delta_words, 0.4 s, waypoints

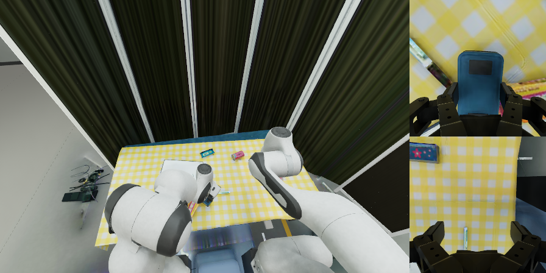R 278 770 409, 2 100 0, 9 0 -100, 85. L -21 1009 391, -2 100 -2, -60 -3 -80, 50. Camera 1071, -2 75 66, 100 2 0

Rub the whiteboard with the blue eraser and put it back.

L right 7 down 4 away 2 tipaway 1 tipright 1 close 38
